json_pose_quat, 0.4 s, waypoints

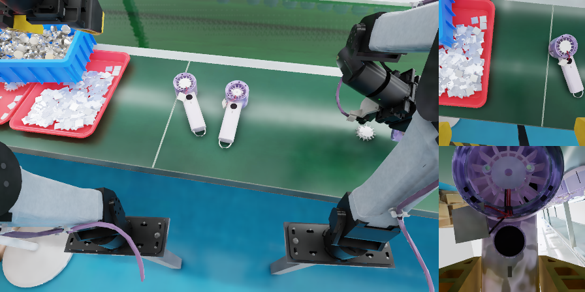R 238 -404 137, -23 -88 -42, 93 -33 18, 39. L 278 277 305, 45 1 -89, 0 -100 -1, 89. Camera -90 -3 549, 51 4 -86, 4 -100 -2
{"right": {"position": [0.238, -0.404, 0.137], "rotation": [0.369, 0.714, 0.447, -0.393], "gripper": 0.039}, "left": {"position": [0.278, 0.277, 0.305], "rotation": [0.004, -0.973, 0.000, -0.231], "gripper": 0.089}}

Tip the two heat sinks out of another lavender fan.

{"right": {"position": [0.231, -0.407, 0.127], "rotation": [0.317, 0.835, 0.391, -0.222], "gripper": 0.032}, "left": {"gripper": 0.090}}
